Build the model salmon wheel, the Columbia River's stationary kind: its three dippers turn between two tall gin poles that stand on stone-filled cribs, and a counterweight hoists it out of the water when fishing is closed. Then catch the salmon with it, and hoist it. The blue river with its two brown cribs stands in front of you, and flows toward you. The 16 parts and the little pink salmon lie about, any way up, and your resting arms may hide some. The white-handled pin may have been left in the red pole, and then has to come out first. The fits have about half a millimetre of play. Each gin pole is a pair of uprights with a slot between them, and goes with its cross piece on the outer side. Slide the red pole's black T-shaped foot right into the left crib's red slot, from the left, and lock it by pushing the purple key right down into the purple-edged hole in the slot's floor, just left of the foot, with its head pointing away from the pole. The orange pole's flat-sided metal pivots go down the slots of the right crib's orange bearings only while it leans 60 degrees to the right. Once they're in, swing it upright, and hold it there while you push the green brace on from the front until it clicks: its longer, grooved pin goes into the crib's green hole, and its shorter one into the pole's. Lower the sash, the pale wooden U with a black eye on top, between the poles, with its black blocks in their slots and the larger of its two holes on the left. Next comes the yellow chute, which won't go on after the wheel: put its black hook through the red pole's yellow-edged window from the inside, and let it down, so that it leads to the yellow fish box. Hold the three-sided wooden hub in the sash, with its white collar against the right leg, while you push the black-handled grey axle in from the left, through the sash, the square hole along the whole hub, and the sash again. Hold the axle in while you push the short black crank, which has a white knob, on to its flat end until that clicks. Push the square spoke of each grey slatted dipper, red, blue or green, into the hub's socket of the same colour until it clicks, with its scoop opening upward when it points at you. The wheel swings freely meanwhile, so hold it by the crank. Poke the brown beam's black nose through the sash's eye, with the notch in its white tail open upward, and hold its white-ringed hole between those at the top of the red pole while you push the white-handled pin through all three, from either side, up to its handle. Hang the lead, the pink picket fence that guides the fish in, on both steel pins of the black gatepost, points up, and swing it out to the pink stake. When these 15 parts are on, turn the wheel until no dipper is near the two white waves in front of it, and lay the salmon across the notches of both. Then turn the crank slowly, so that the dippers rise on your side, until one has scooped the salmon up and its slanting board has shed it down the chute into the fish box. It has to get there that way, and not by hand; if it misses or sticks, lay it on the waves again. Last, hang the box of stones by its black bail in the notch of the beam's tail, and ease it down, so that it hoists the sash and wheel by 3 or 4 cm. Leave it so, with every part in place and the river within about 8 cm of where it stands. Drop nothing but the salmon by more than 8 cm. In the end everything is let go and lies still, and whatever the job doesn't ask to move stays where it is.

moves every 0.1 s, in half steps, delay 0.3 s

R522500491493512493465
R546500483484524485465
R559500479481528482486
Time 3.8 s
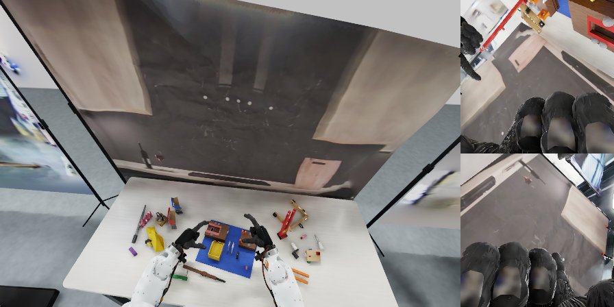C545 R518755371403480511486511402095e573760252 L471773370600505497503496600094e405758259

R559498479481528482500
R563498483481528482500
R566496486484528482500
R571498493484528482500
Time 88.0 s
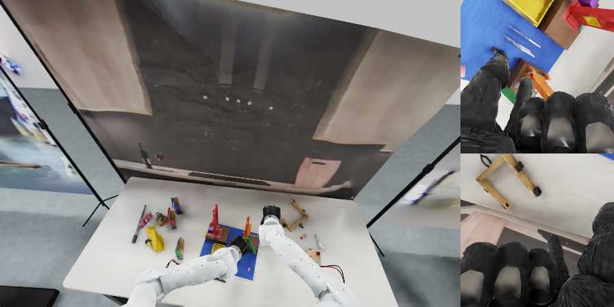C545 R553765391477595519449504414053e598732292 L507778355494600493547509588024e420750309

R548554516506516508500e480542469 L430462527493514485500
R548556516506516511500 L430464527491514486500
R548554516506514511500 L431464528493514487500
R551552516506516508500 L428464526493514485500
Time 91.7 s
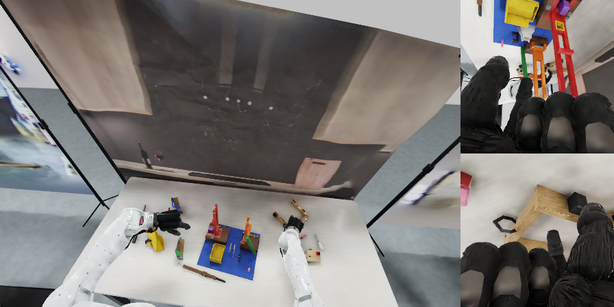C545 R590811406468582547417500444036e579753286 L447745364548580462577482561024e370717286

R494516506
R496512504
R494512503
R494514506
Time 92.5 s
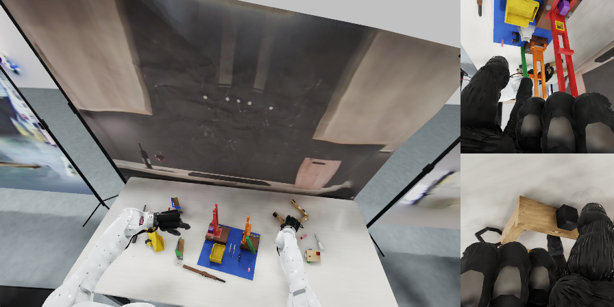C545 R588816409468582547417499444036e574753291 L447745364548580462577482561024e370717286

hold
hold
R500502500500500500464
R500502500500500500464
R500502500500500500488
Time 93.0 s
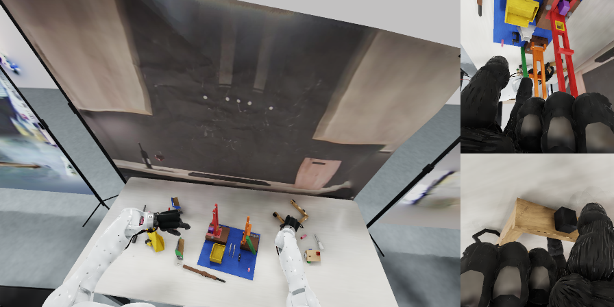C545 R588817409468582547417499444036e574753292 L447745364548580462577482561024e370717286

R500502500500500500488
R499502499499500501488
R499494499
R500486500
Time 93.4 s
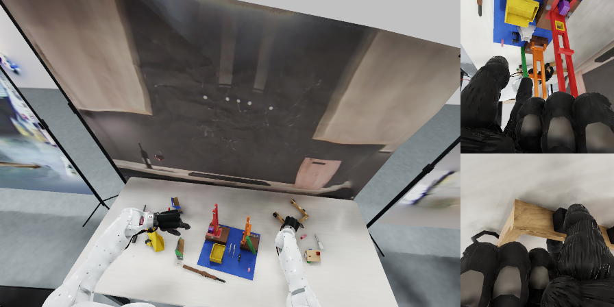C545 R588817410468582547417499444018e574753292 L447745364548580462577482561024e370717286

R503468500
R504456498
R503444500
R503442500
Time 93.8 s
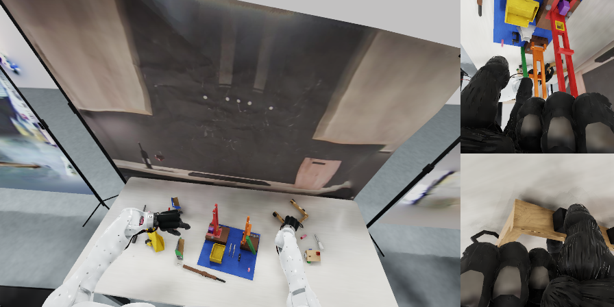C545 R587815410467582546417498444018e575753291 L447745364548580462577482561024e370717286

R504464501
R504486501
hold
hold
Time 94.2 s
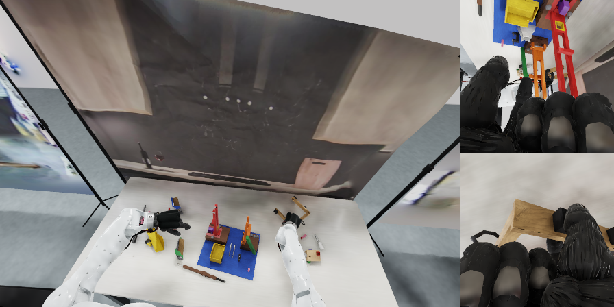C545 R587805410467582546417498444018e578752290 L447745364548580462577482561024e370717286

hold
hold
hold
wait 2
R488460513507490490490 L532476492503500506500
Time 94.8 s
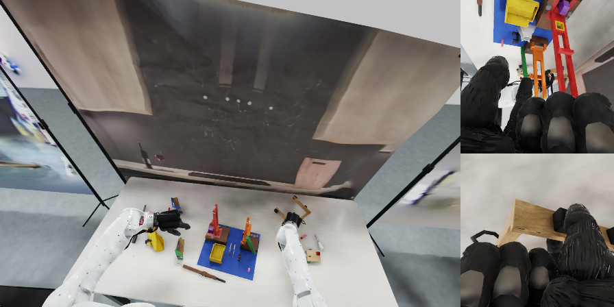C545 R588805410467582546417498444018e579751289 L447745364548580462577482561025e370716286

R474418527515478481490 L563452486505500513500
R467394538521474478490 L582436478507504513500
R467394538519474477490 L582434481507504513500
R465396539519474477490 L584434481506504511500
R465394539519474477490 L584432481509506511500
R467394538519474477490 L586432480509506511500
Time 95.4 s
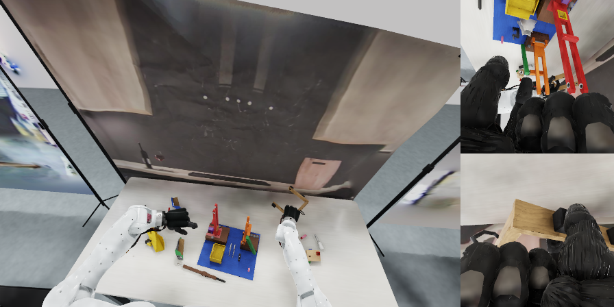C545 R583789415471582550426514434018e583749289 L458737362541584464578488561025e371715290

R467392538519474480490 L586430480507506513500
R467396535518474478490 L586432480506506511500
R467396532519474477490 L586430480507504510500
R465410522518476478490 L555456486506504506500
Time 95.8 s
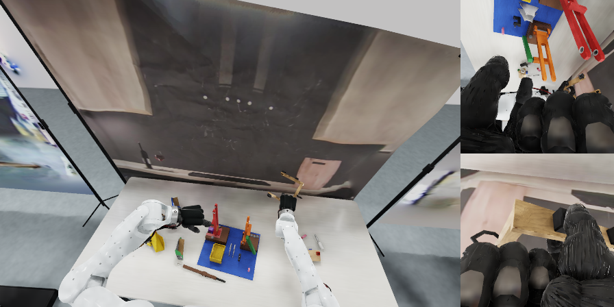C545 R576769422474579555443534425018e587744292 L473725359532588466580494560025e377716303

R466424512514480480490 L524480492504504501500
R472444506510484484490
R469444501511484483490
R463440498511482480490
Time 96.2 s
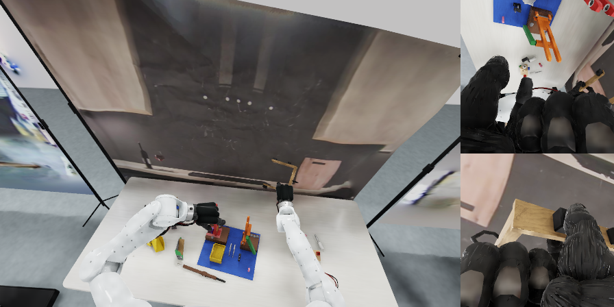C545 R570751427477576561463551422018e591739295 L486715356526591468582497558025e386714316

R467450496508484483490
R467450494509484481490
R462446491509482479490
R466454492510484484490
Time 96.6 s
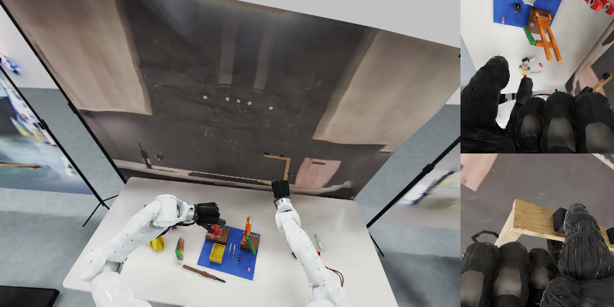C545 R563740427479575563480560422018e593736295 L486715356526591468582497558025e386714316

R466452492510486484490
R460450490509482479490
R464452491508484483490
R467454488508484480490
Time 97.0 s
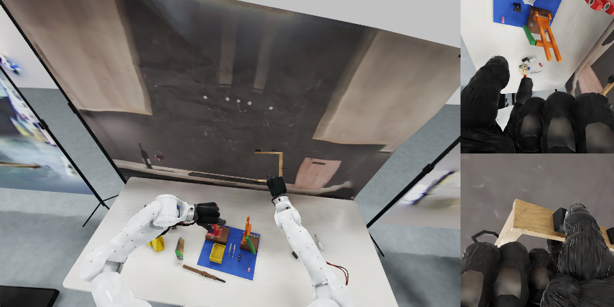C545 R556731426482573565496566425018e595733296 L486715356526591468582497558025e386714316

R460452484509482476490
R470462488508486483490
R471466484507486481490
R463464475508482474490
